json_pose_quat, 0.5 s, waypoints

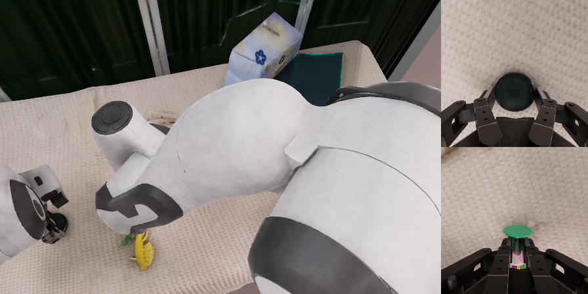R 444 114 43, 1 0 -100, -36 -93 0, 13. L 415 353 19, 0 -1 -100, -90 -44 0, 54. Camera 108 12 851, 45 -10 -89, -22 -98 0
{"right": {"position": [0.444, 0.114, 0.043], "rotation": [0.002, 0.983, -0.185, 0.003], "gripper": 0.013}, "left": {"position": [0.415, 0.353, 0.019], "rotation": [0.002, 0.847, -0.531, 0.003], "gripper": 0.054}}

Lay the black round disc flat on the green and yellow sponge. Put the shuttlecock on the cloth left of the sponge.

{"right": {"position": [0.425, 0.018, 0.106], "rotation": [0.003, 0.983, -0.185, 0.002], "gripper": 0.000}, "left": {"position": [0.416, 0.353, 0.019], "rotation": [0.001, 0.847, -0.531, 0.000], "gripper": 0.014}}
